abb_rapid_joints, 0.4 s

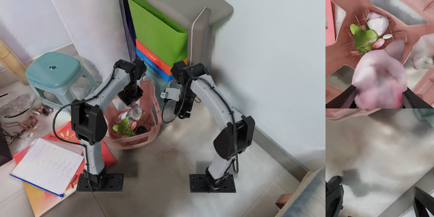R joints 27 99 101 -89 1 -48, 284 -118 335, 7 2 -100, 96 -26 6, 90. L joints -24 111 106 -84 -8 -68, 348 133 287, 7 12 -99, 69 -72 -4, 44. Camera -146 -14 1014, 53 -1 -85, 0 -100 2
T_ROB_R: MoveAbsJ [27.1,98.6,101.1,-88.7,0.7,-47.7], vmax, fine, tool0;
T_ROB_R: g_MoveTo 90.3;
T_ROB_L: MoveAbsJ [-23.9,111.1,105.9,-83.6,-7.8,-67.6], vmax, fine, tool0;
T_ROB_L: g_MoveTo 44.5;

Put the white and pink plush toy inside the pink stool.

T_ROB_R: g_MoveTo 90.0;
T_ROB_L: MoveAbsJ [-24.1,111.0,103.3,-80.7,-7.8,-67.7], vmax, fine, tool0;
T_ROB_L: g_MoveTo 0.0;
